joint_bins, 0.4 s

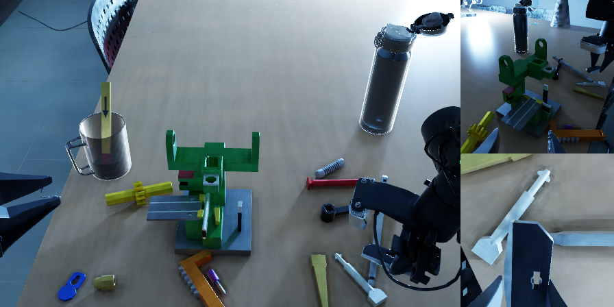R joints 1 106 79 -57 -14 -67, 361 -257 51, 6 23 -97, 93 -36 -2, 29. L joints 7 73 35 21 64 20, 326 193 197, 54 -83 -12, -84 -54 -4, 34. Camera -58 -41 600, 75 3 -65, 5 -100 0

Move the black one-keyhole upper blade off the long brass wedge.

112 139 137 122 140 93 0 128 128 128 128 128 128 103
